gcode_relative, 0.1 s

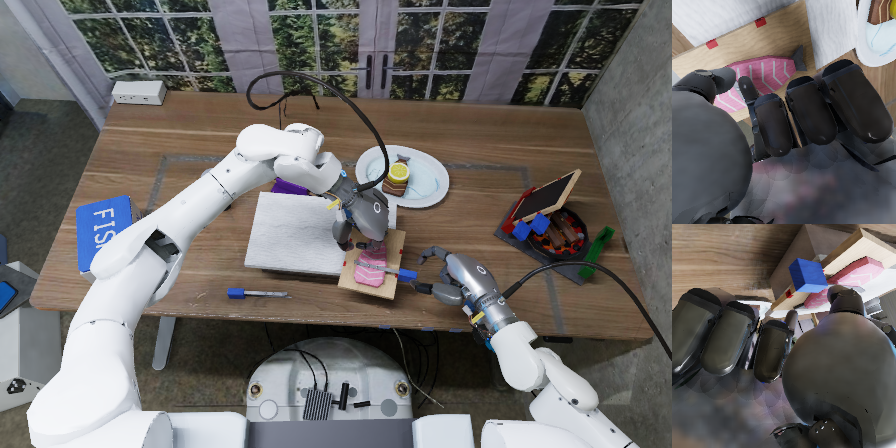R 366 -194 142, 27 63 -73, -91 40 1, 39, tips -59 -135 237, -57 -185 237, -25 -143 134, -4 -144 128, 9 -151 122. L 417 -59 162, 11 25 -96, 26 -94 -21, 4, tips -74 152 216, -73 162 217, -40 140 131, -21 144 128, -4 149 121. Camera -2 -2 986, 50 -2 -86, -1 -100 1

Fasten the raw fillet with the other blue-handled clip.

T1 G91 G1 X-0.1 Y0.4 Z-0.2 A0.0 B0.0 C0.0 S42.4
T2 G91 G1 X-0.4 Y5.4 Z2.8 A0.0 B-0.1 C0.0 S4.1
